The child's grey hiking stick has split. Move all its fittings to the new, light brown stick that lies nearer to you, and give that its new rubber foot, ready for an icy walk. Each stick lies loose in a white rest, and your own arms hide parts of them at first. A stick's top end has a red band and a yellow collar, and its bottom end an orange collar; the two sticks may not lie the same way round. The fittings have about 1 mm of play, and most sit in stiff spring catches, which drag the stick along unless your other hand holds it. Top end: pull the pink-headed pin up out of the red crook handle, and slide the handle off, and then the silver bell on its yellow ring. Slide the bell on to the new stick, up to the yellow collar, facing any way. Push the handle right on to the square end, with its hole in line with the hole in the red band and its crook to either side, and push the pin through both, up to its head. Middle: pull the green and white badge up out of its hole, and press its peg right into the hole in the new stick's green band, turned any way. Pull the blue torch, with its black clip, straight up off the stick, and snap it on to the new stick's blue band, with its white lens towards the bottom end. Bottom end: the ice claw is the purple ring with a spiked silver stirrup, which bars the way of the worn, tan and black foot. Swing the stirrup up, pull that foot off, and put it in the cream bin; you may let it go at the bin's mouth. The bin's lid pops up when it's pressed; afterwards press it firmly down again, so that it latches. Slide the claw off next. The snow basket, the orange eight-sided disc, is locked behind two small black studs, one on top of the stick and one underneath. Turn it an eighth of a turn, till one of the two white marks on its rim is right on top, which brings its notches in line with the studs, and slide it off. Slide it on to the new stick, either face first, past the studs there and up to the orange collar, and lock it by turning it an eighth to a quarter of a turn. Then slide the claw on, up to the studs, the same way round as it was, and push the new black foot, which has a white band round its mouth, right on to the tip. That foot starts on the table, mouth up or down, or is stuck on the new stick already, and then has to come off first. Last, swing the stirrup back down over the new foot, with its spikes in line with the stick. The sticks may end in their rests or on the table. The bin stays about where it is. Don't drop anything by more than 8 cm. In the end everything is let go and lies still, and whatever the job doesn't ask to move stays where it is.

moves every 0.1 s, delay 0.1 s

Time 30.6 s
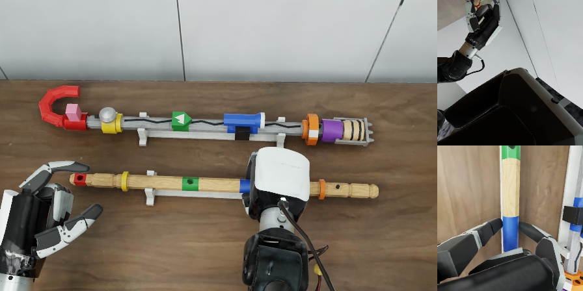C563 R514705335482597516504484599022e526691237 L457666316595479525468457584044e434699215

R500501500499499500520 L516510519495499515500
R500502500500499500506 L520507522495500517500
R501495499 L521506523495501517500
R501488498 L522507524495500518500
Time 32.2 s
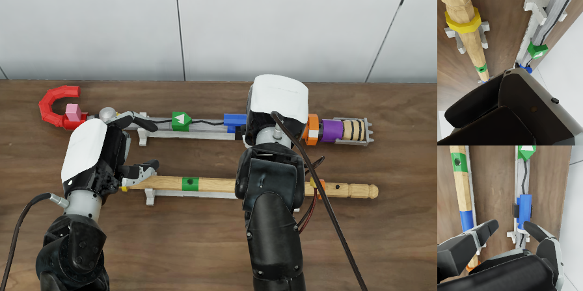C563 R514689359488599512504489599037e524675263 L477684344575560526493468594044e457693245

R498504515 L521502517496502510500
R498506508 L519508521495500516500e523484523
R499506504 L525508524494500517500e529480525
R501504501 L530507524494501515500
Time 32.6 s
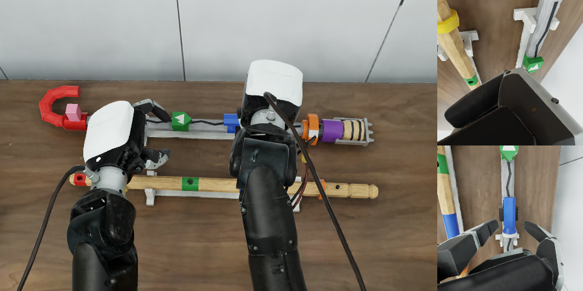C563 R513690363488599511504489599037e524671267 L482688351561576522498473596044e464688253

R502501500 L527506523494501515500
R501501501 L524506521495501514500
Re495497500 L519503517496501511500e526480516
Re494497500 L516503513497500508500e526482511
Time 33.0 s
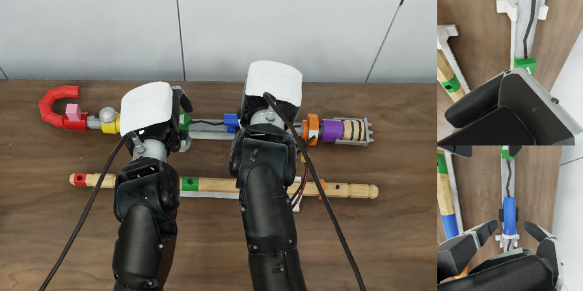C563 R514690363489599511505489599037e523671267 L489692358544589516503481598044e471682260

L515504510497500505500
R497500499 L511505508498500505500
L507503508499500504500
L506502507499500504500e514490504
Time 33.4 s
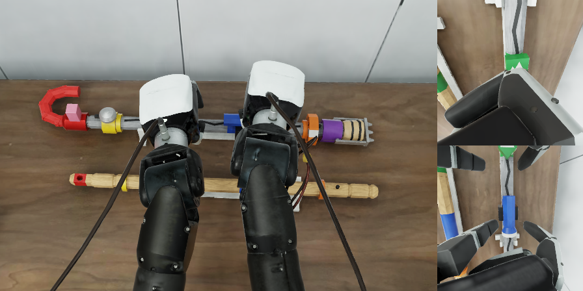C563 R514691363488599511505490599037e522671267 L493695361538592513505484599044e477677263

L505500505e515491502
L508501503
L506503502499500500500
L503505502
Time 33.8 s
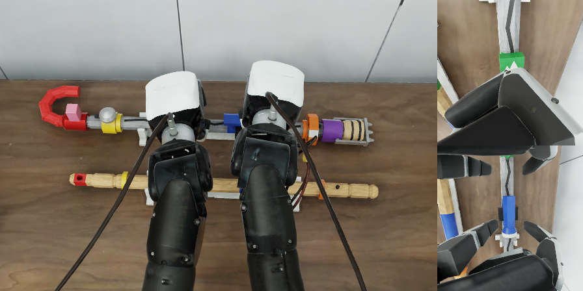C563 R514691363488599511505490599037e522671267 L494696362535593512505485599044e480675264

L503502502
L501499502
L501498501
L501498501
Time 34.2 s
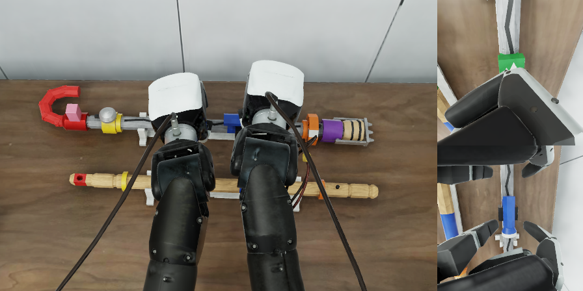C563 R513691363488599511505489599037e522671267 L494697362534593511505486599044e480675264

L501498501
L501498501
L501498501
L501497501
L500498501
L501498500
L501498500
L501498500
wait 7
R500506500 L500507502
R499511501499499500500 L500514503
R498513500 L501518501500500501500
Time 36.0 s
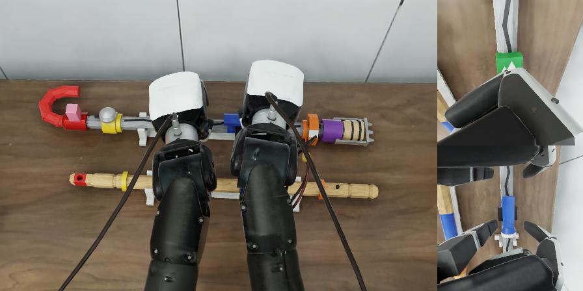C563 R513691363489599511504489599037e522671267 L495698363535593513505484599044e480675264

R499514499 L500516500
R500512500 L500513500
R500513499 L499513499e505499498
R500513499 L499512499e506499497
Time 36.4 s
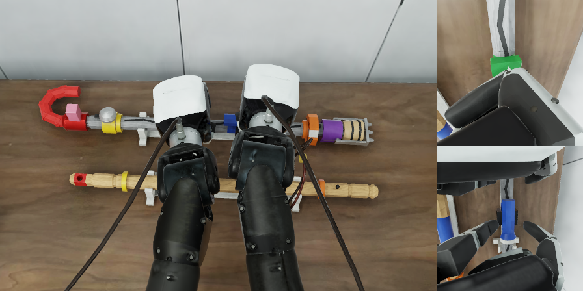C563 R512695364489599511503490599037e522671266 L495702364533593514505483599044e481675264

R500511499 L501510499
R501511499 L502507499
R501511499 L501505499
R502509499 L501504499
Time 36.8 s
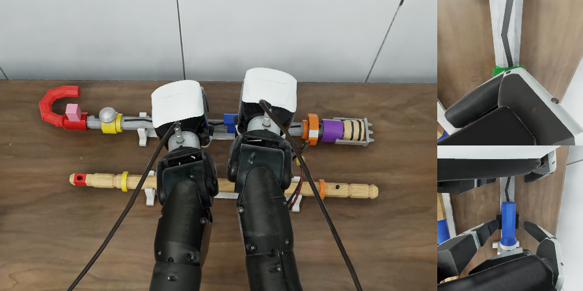C563 R512698364489599511503489599037e523671266 L495704364534593513504484599044e482674263

R502507499 L501503499
R502504499500501500464 L501502499500501500460
R502503499500501500464e496500498 L501502499500501500460
R502503499499501501486e496499498 L501501500500501500484
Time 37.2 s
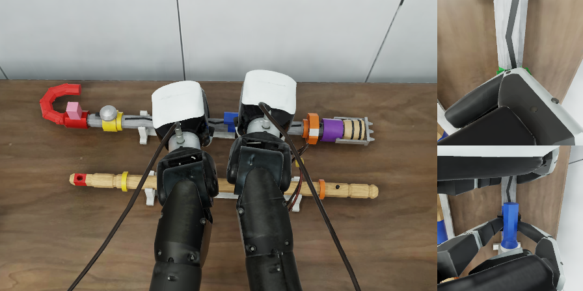C563 R512699364489599511503489599019e522672266 L495705364534593513504484599021e482675263

R500503499499501501486 L501501500500501500483
R500502499499501501486 L501501500500501500483
R500503499 L501502499
R500503499 L501502499
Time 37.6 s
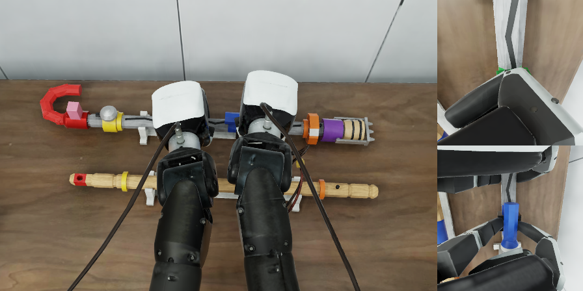C563 R512699364488599511504490599019e521671265 L495705364534593513504484599021e482675263

R501504499
R501504498
R501504498
R501503499
R500502499
R501502499
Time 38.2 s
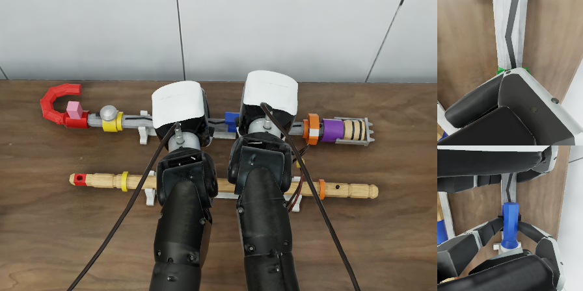C563 R512699364488599511504490599019e521671265 L495705364534593513505484599021e482675263

R500502499
R500502499
R500502499
R501503499
R501503499
R500502499
R500502499
R500502499
R500502499
R500502500
R500502500
R500502499
R500503499
R500502499
R500502499
R500502499
hold
L501508497
R500501500 L500516493
R500498501 L500516493
R500495502 L500514493
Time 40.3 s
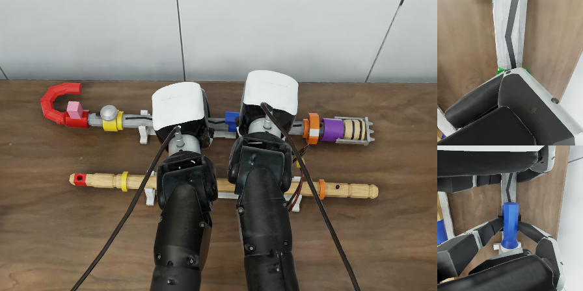C563 R513699364488599511504489599019e521671266 L495705364534592517505480598021e482675262

R500490503 L500514493496500500490
R501486505 L500514494496500500490
R500481505 L500513494496500500490
R499475506 L500513494496500500490
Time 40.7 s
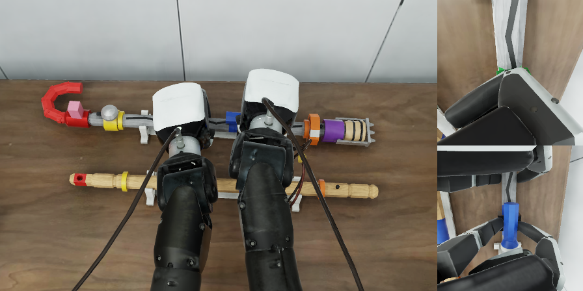C563 R513699364488599507504494600019e522670267 L495705364534592517506480598021e482676262

R498470506503499500490 L499513494496499500490
R496466506505499500490 L498514494496499500490
R496471507505499500490 L497514494496499500490
R498481505503499499490 L497513495496499500490
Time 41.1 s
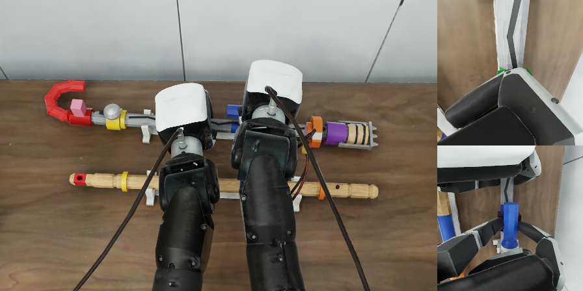C563 R513690365487599509505491600019e522668269 L496705364535592516506480598021e482676262

R499488502 L497513495496499500490e504499498
R500491500 L497510496496499500490e505498499
R500492500 L497507497496499500490
R500494499 L498505498497499500490
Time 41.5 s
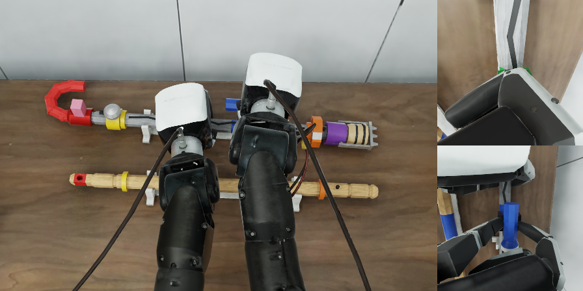C563 R513688365488599509504492600019e521667269 L496705364534593516506481598021e483675262

R500496499 L497504499
R500497498 L497502500
R500498496 L497499501
R500498497 L498499501
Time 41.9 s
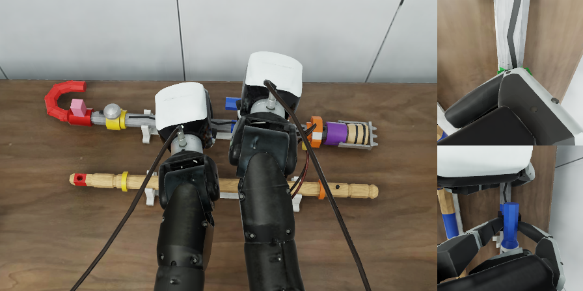C563 R513688364488599509504491600019e521668269 L496705364535593514506483598021e483674262

R500498499 L497499501
R500497500 L497501500
R500497500 L497502500
R500498500 L497501500
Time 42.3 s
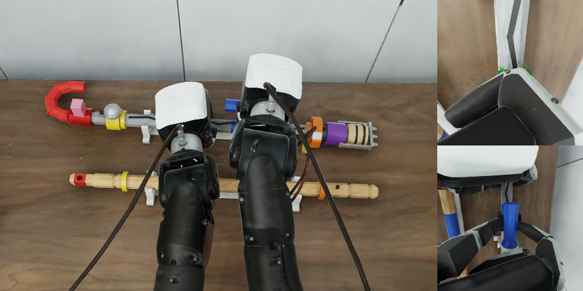C563 R513688364488599510504491599019e521668268 L496705364535593514506483598021e483674262

L497501500
L497501500
R500498501 L497501500
L497502500
L497502500
L497501500
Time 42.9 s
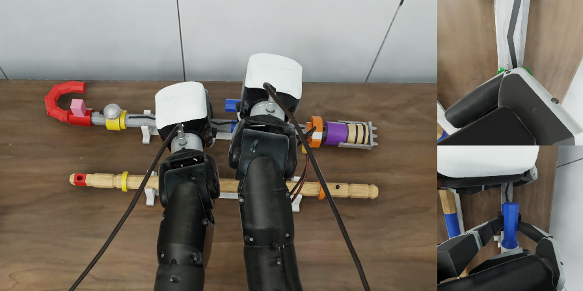C563 R512687364488599510504491599019e520669267 L496705364535593513506484598021e483674263

L497501500
L498501500
L498500500
L498500500
L498500500
L498500501
L498500501
L498500500
L498501500
L498500500
L498500500
L498500500
L498500501
hold
L498500501
R502499486501500500490 L498500500
R505499472502500500490 L498500500
R506500463503501501490 L498500500
R506503460
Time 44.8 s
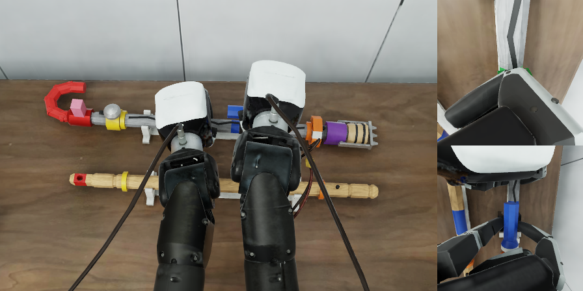C563 R514686356489599512503488599019e520673262 L496705364535593513505484599021e483674263

R507502463502501500490 L498500501
R507502467
R505502471502500501490
R504502475 L498500500
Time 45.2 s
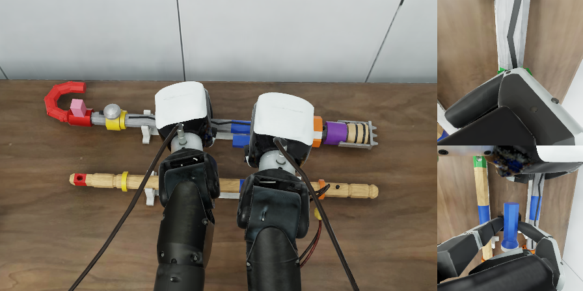C563 R516686343489598515504486599019e522681253 L496705364535593513505484599021e483674263

R503502479501500500490 L498501500
R502501483
R502501490
R502503493
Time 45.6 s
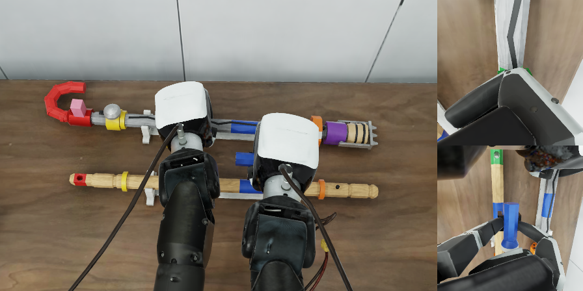C563 R516687337489598515504485599019e522685248 L496705364535593513505484599021e483674263

R501504493499501500490
R501505492
R501504493498500501490
R502504494
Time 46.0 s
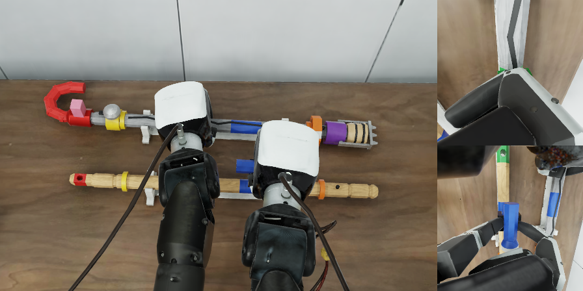C563 R517688335489598514504486599019e523686246 L496705364535593513505484599021e483674263

R501504497
R500505498498500500490
R500504499
hold
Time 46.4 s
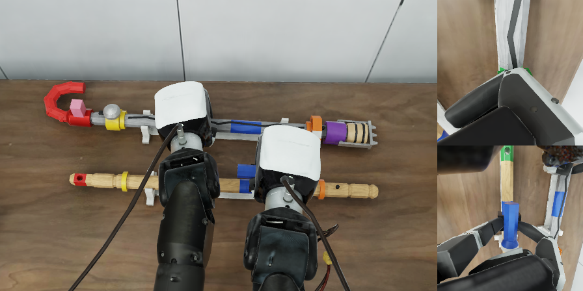C563 R517690334489599512504488599019e523686245 L496705364535593513505484599021e483674263

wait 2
R500501501
hold
R499502501
R499503501
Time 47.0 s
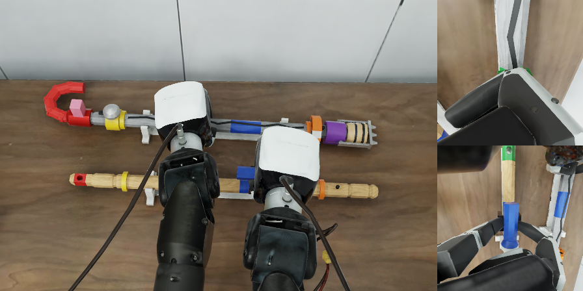C563 R517690334489599511504489599019e523686245 L496705364535593513505484599021e483674263

R499506501500501500490
R499508500
R500511499
R500512498
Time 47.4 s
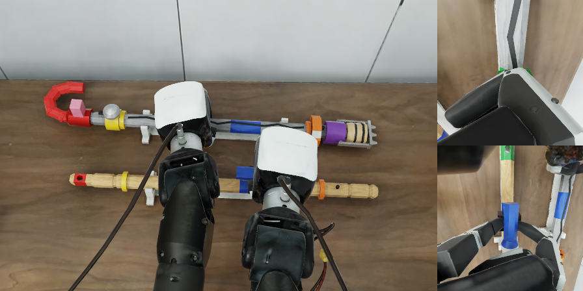C563 R517692334490599512504489599019e523687245 L496705364534593513505484599021e483674263

R500508498
R500508497
R500509497
R500508497
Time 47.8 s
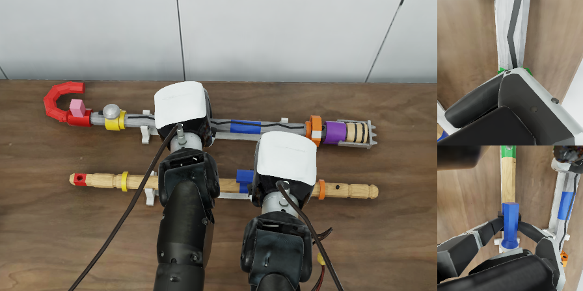C563 R517694334490599513504487599019e523688243 L496705364534593513505484599021e483674263

R500510496
R500513495
R500517495
R500519495497501501490
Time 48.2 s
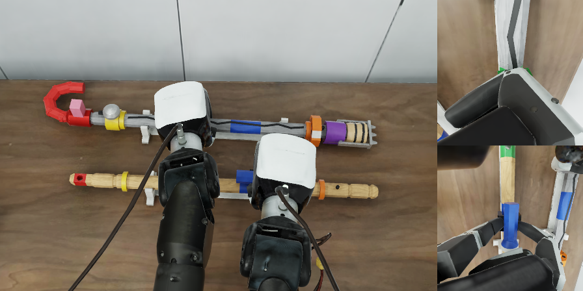C563 R517695334490598515504485599019e523688241 L496705364534593513505484599021e483674263

R500517495497501501490
R501513497
R501512498
R500513497
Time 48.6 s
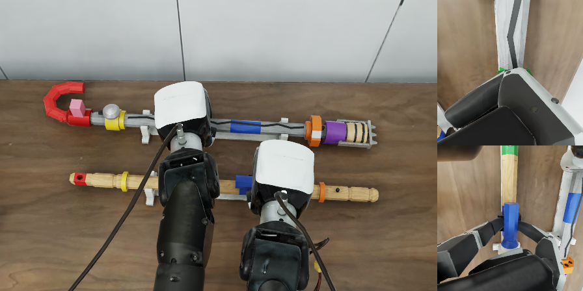C563 R516699334490598515504485599019e523689240 L496705364534593513505484599021e483674263

R500513496497500500490
R500510497496500500490
R500508497496500501490
R500504499496500501490
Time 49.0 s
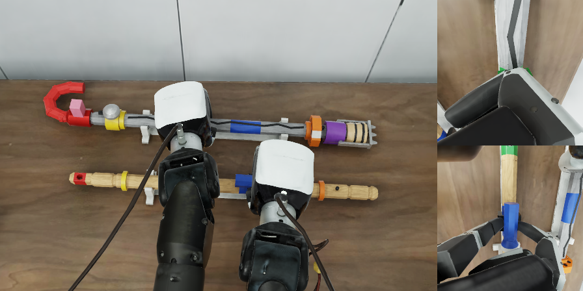C563 R516699334490598515504485599019e523689240 L496705364534593513505484599021e483674263

R500501500497500500490
R500500500
R500499501
R500500500
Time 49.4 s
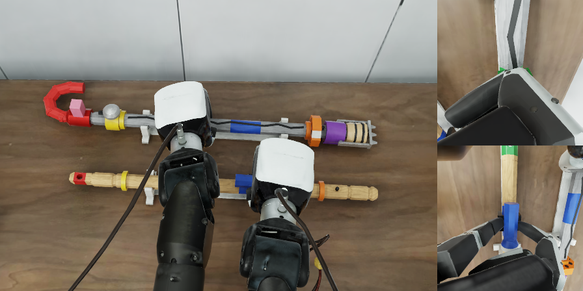C563 R516699334489599513504488599019e523689241 L496705364534593513505484599021e483674263

hold
hold
hold
R500500500499500500525
R500500500500500500525
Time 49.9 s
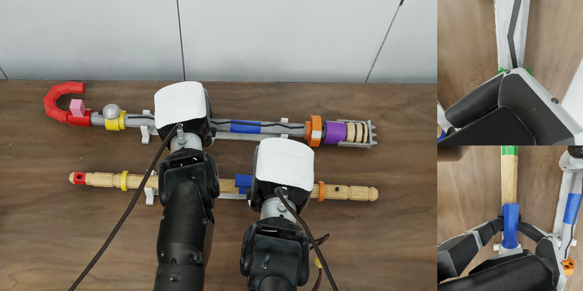C563 R516699334489599512504489599019e523688241 L496705364534593513505484599021e483674263

R500501500500500500516
R500501500500500500506
hold
hold
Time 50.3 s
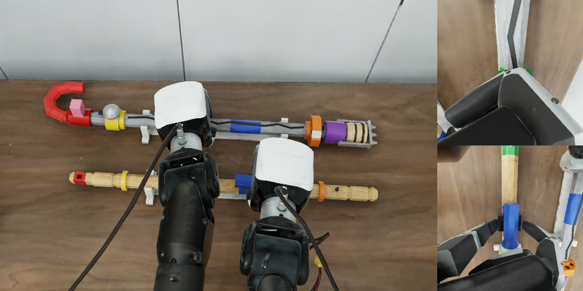C563 R516699334489599511504489599033e523688242 L496705364534593513505484599021e483674263

hold
R500500500
R500499500
R501490500
R503481500
R513472506502501502531
R521468512503501504531
R532475517502501504518
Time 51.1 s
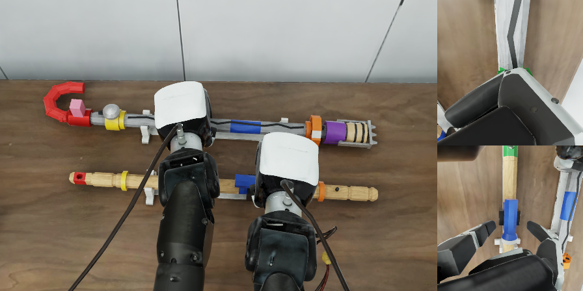C563 R519692334487599510504490599059e526687246 L496705364534593513505484599021e483674263

R537483520501501504505
R539489521500501504500
R540493521500502504500
R539495521499502504500
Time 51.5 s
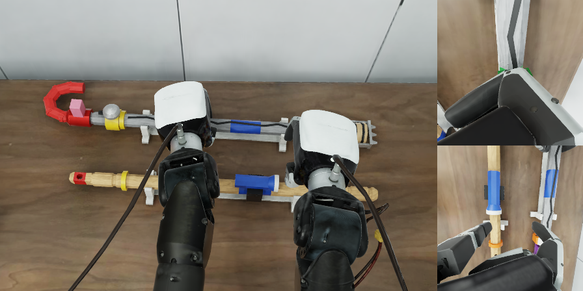C563 R532688341480597511505490599061e535686254 L496705364534593513505484599021e483674263

R539497520498501504500
R528497514499501503500
R529498514499502503500
R529499516499500504500
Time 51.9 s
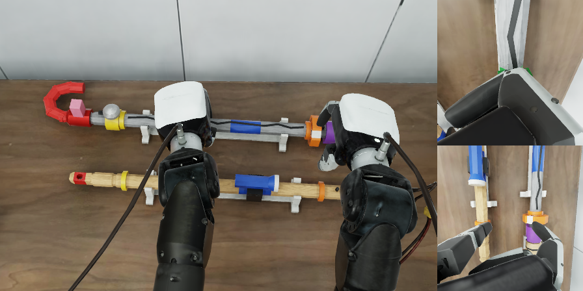C563 R543688347475596509506493600061e545683260 L496705364534593513505484599021e483674263

R536500520498500504500
R529498514499502502500
R527502513499502503500
R526506516499500504500
